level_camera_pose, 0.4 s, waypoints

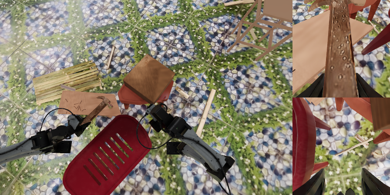R 49 838 106, -34 91 22, 70 9 71, 50. L -366 914 106, 59 60 55, 72 -8 -69, 40. Camera 1199, 0 96 27, 100 0 0
R512709276466591522570509571050 L409728277559560555572492431040

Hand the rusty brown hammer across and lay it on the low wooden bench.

R520724274466589532585514551044 L404742279547565560578501438000
